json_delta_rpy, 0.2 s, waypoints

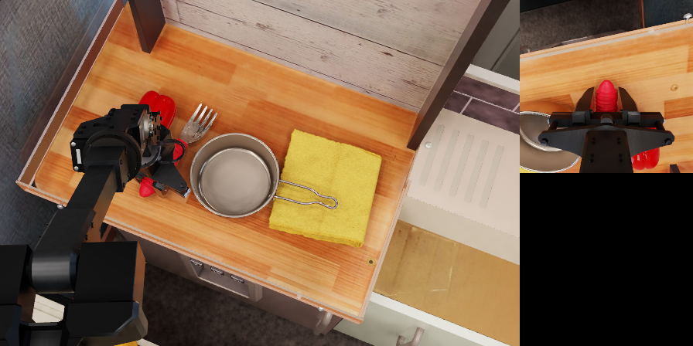R 250 119 16, 1 0 -100, 16 99 0, 25. Camera 78 -91 765, 29 13 -95, 40 -92 0

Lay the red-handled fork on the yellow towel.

{"arm": {"position": {"x": 1.2, "y": 0.3, "z": 11.2}, "rotation": {"roll": 0.2, "pitch": -0.4, "yaw": 0.0}, "grip": 0.00}}
